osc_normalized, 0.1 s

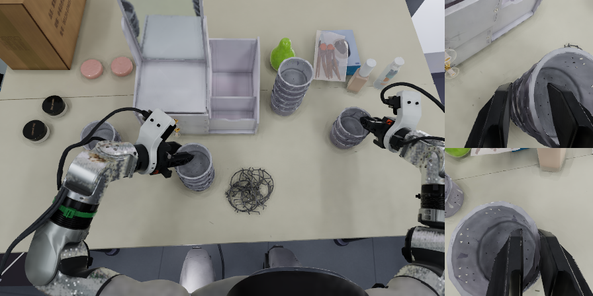R 399 -252 70, 71 27 -65, 10 -95 -29, 11. L 288 149 105, 38 -63 -68, -64 -71 30, 30. Camera 70 62 694, 37 2 -93, 5 -100 0

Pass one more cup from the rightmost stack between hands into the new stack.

[0.000, 0.000, 0.000, -0.006, 0.000, 0.001, 1.00, 0.000, 0.003, -0.005, 0.000, 0.000, 0.000, 0.24]
